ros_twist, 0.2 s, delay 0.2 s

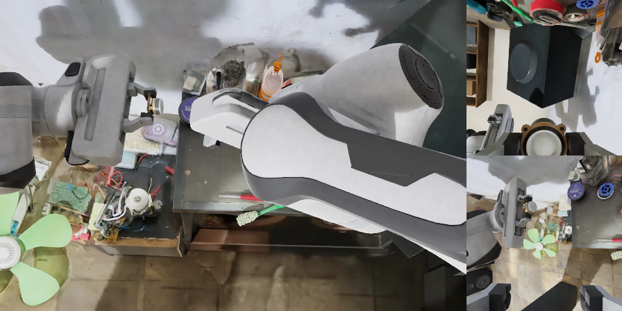R 452 -3 311, -1 63 -78, 1 -78 -63, 56. L 555 150 197, 9 -99 14, 99 7 -12, 34. Camera 189 -31 959, 36 4 -93, 11 -99 0

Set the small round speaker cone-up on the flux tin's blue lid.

right_twist: {linear: {x: -0.067, y: -0.107, z: 0.027}, angular: {x: -0.46, y: 0.01, z: 0.00}}
right_gripper: {position: 0.056}
left_twist: {linear: {x: 0.030, y: -0.014, z: -0.021}, angular: {x: 0.43, y: 0.15, z: 0.08}}
left_gripper: {position: 0.027}
